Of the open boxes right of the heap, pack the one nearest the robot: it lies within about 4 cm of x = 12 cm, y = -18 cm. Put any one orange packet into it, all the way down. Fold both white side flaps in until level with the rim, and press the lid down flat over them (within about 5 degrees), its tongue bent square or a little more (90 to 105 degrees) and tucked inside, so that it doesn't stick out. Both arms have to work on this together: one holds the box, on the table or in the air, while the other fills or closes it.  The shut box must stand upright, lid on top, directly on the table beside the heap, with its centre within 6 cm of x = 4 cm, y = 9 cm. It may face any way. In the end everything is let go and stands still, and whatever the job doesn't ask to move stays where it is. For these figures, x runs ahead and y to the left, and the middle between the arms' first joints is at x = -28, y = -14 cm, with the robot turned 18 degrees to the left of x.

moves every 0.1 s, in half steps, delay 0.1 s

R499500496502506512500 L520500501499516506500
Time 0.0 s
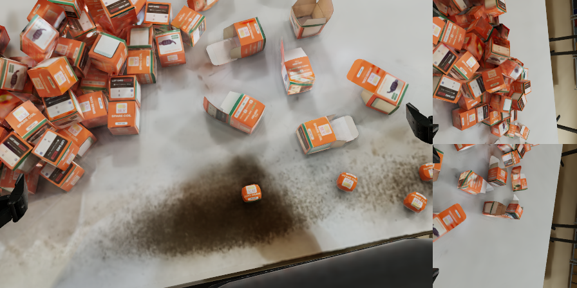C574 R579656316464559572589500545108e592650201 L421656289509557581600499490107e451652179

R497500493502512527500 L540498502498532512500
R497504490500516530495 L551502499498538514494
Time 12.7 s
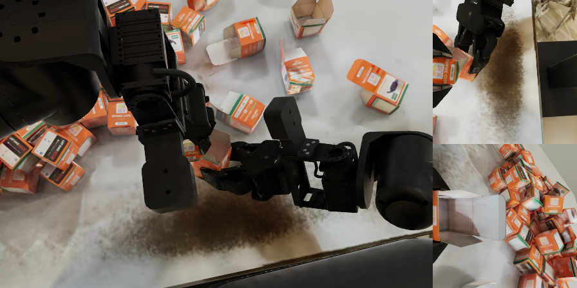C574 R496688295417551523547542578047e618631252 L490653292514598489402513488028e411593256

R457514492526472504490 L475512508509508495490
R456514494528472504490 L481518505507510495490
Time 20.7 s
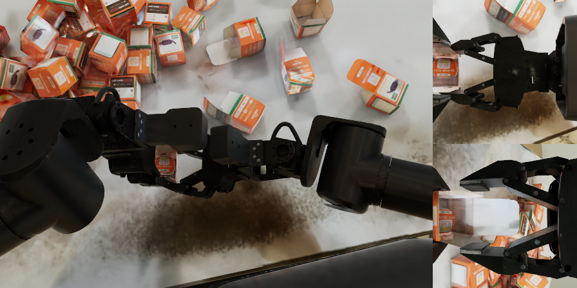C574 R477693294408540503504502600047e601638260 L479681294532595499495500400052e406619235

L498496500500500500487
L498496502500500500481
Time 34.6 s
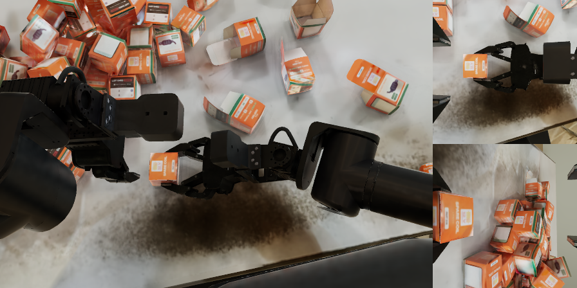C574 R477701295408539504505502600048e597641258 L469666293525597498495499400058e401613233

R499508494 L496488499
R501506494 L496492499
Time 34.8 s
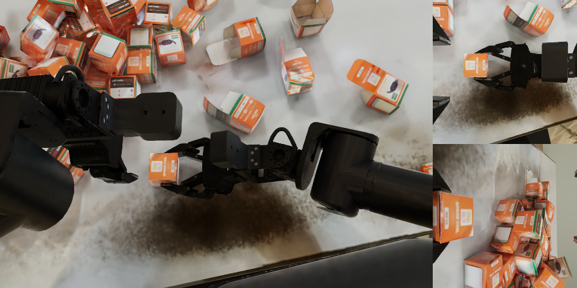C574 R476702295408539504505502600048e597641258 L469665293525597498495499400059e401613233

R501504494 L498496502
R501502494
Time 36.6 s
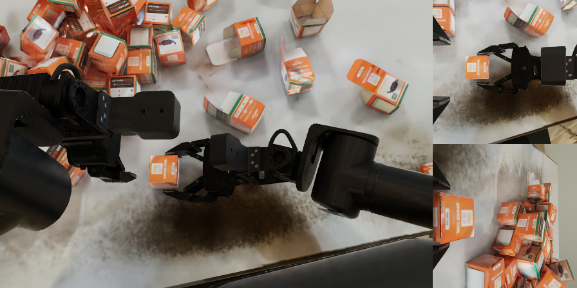C574 R477702294409540503504502600063e598641258 L468664293525597498495499400059e401612233

R526466502
R530452500
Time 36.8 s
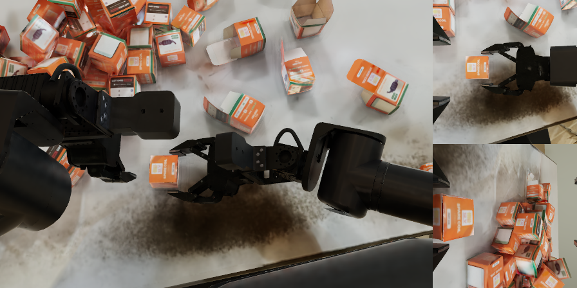C574 R480699294409541503504502600066e601639258 L468664293525597498495499400059e401612233

R533442499
R530432502
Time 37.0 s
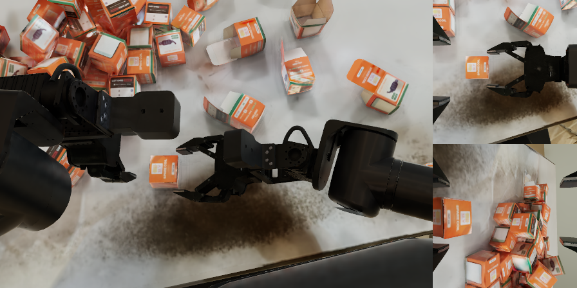C574 R483695293409541503505502600067e606637258 L468664293525597498495499400059e401612233

R526428502
R512454502
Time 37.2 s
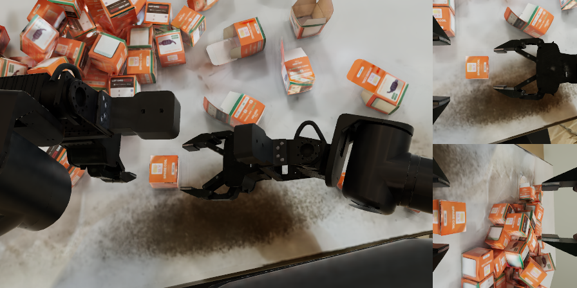C574 R486688293409541503505502600067e610634259 L468664293525597498495499400059e401612233

R504482503e505500493
Re499508492
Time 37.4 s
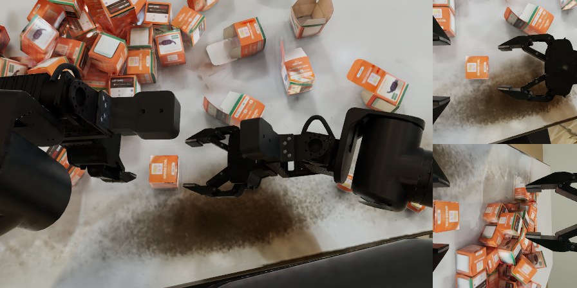C574 R487684294409541504505501600067e612632259 L468664293525597498495499400059e401612233

hold
hold
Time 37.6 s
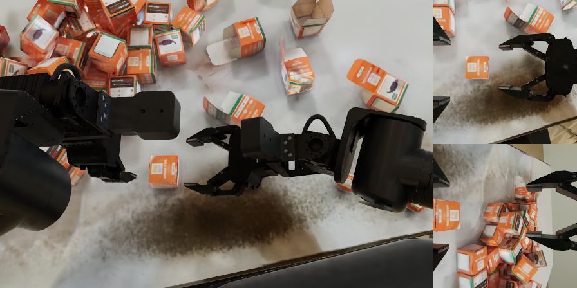C574 R487684294409541504505501600067e613633258 L468664293525597498495499400059e401612233

hold
hold
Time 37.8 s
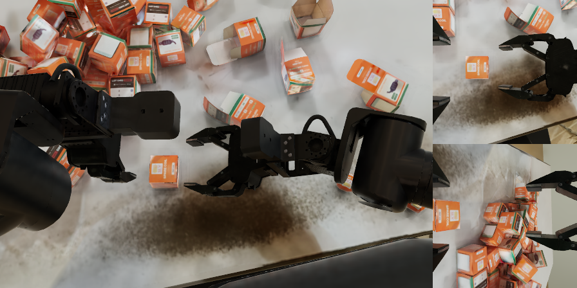C574 R487684294409541504505501600067e613633258 L468664293525597498495499400059e401612233

hold
hold
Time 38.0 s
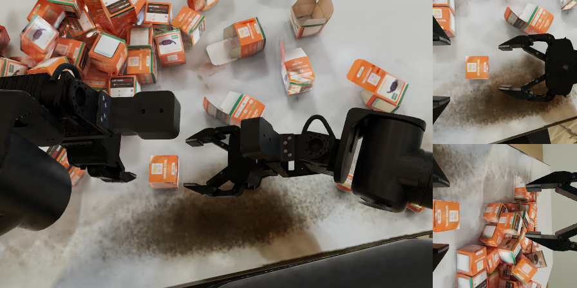C574 R487684294409540504505502600067e612633258 L468664293525597498495499400059e401612233

hold
hold
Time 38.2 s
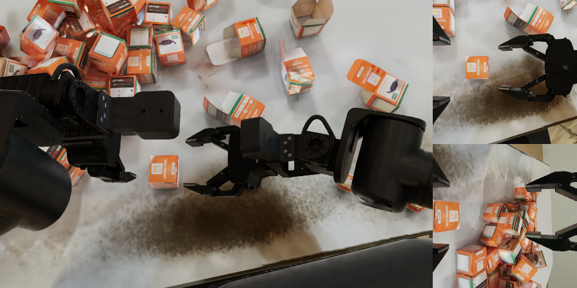C574 R487684294409540504505502600067e612633258 L468664293525597498495499400059e401612233

hold
hold
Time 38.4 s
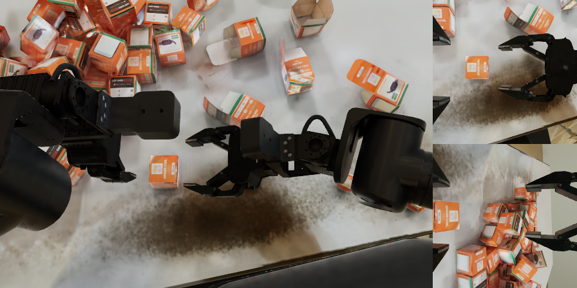C574 R487684294409540504505502600067e612633258 L468664293525597498495499400059e401612233

hold
hold
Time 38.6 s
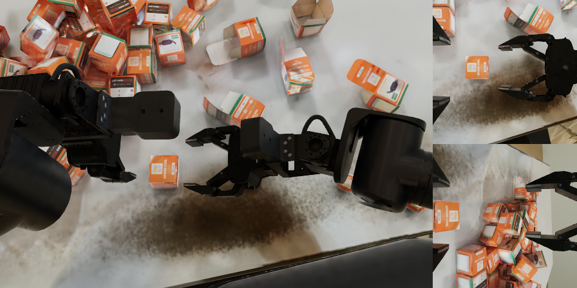C574 R487684294409540504505502600067e612633258 L468664293525597498495499400059e401612233

hold
hold
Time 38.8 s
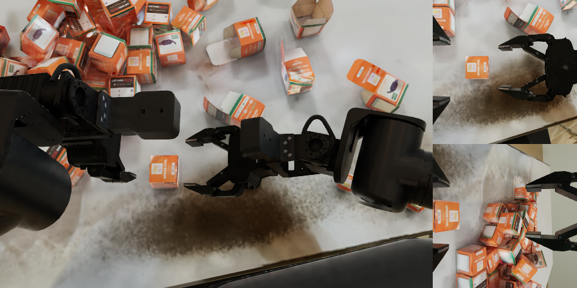C574 R487684294409540504505502600067e612633258 L468664293525597498495499400059e401612233

done
